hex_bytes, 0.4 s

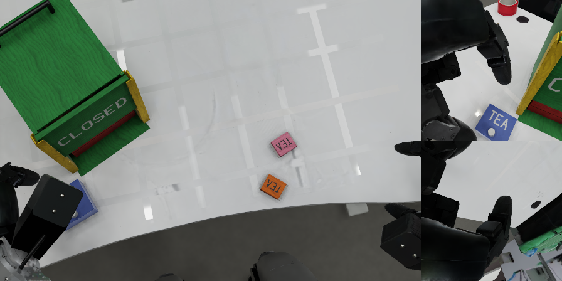R 257 770 134, -58 74 35, 13 -34 93, 69, tips -12 46 131, -11 127 129, -47 46 61. L -236 799 106, 39 90 21, 54 -4 -84, 65, tips -3 -45 129, -3 -121 137, -43 -44 60. Camera 951, 0 97 24, 100 0 0

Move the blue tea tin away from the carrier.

8008008008008008003C580080080080080080080080080070579EB5383268B83A2DE7F981E7FE7F87E0800800800800
